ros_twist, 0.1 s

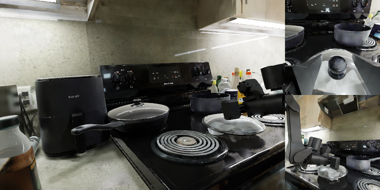R 358 -118 70, 91 -31 -27, -32 -95 1, 66. Camera 81 463 219, 82 -56 -13, -57 -82 -7

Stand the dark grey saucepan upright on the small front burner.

twist: {linear: {x: 0.091, y: -0.029, z: 0.147}, angular: {x: 0.36, y: 1.06, z: -0.01}}
gripper: {position: 0.066}
